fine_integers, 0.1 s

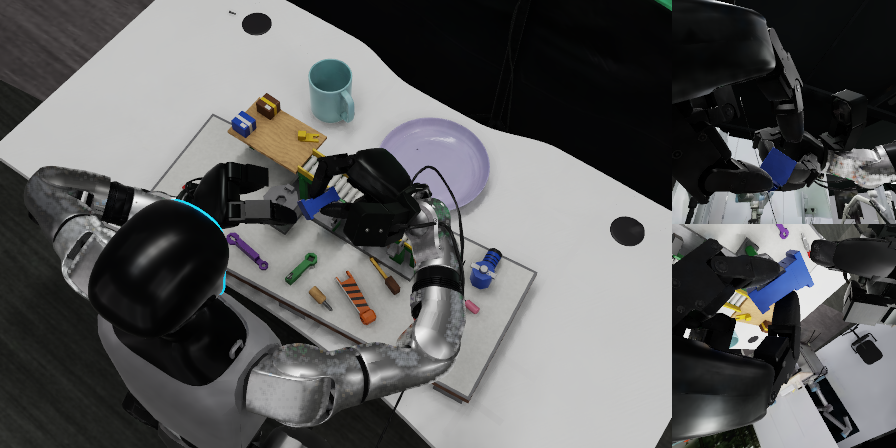R 279 7 268, -50 60 -62, 32 80 51, 15, tips -9 74 129, -7 98 128, -48 45 62. L 232 35 265, 63 -73 -26, 21 48 -85, 36, tips 5 -66 132, 5 -106 131, -40 -46 63. Camera -286 -384 1383, 42 27 -86, 55 -84 0
27887,677,26837,-1943,-23728,-8231,1483,-854,7398,12914,-666,9835,12758,-4768,4533,6245,23237,3505,26545,-2256,20529,-13082,3575,473,-6617,13178,523,-10635,13097,-3996,-4614,6301

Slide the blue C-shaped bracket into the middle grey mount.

27873,691,26837,-1943,-23716,-8215,0,-856,7387,12917,-672,9854,12765,-4768,4533,6244,23532,3826,26935,-2989,21856,-13016,4202,473,-6616,13178,542,-10562,13081,-3996,-4614,6299
